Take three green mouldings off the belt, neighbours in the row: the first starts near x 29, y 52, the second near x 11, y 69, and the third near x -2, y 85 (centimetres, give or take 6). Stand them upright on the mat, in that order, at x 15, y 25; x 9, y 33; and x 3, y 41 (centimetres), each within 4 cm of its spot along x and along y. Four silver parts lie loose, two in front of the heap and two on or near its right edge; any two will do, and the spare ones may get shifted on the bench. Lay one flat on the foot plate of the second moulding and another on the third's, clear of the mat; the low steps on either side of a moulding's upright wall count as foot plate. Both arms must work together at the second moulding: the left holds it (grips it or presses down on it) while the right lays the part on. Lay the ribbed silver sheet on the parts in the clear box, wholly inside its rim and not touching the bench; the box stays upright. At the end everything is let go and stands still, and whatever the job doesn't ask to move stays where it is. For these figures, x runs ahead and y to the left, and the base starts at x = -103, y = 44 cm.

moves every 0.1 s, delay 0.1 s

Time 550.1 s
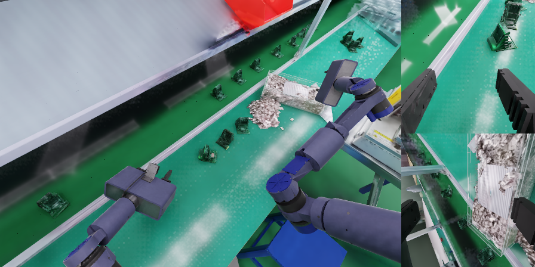C555 R634619402527557578481582447065e559607284 L482636310531556576593500462044e402641208 E492555

hold
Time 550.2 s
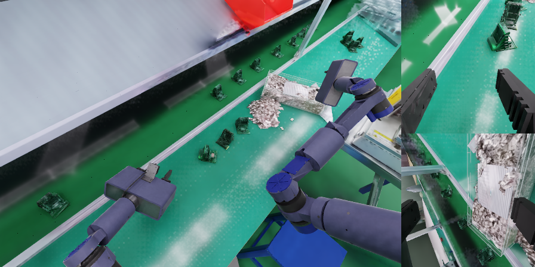C555 R634619402527557578481582447065e559607284 L482636310531556576593500462044e402641208 E492555

done
